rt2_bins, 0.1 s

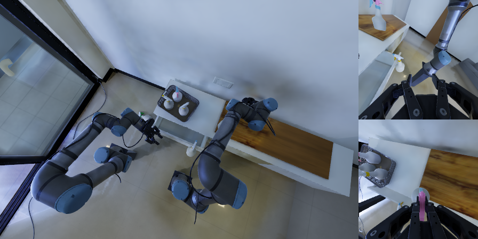R 626 -498 669, -3 26 -97, 27 -93 -26, 15. L 250 -44 657, -26 -84 -48, -85 -4 53, 60. Camera 205 -219 1640, 24 10 -96, 37 -93 0

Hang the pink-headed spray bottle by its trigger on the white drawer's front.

0 126 134 127 129 130 127 254 128 128 128 128 128 128 81
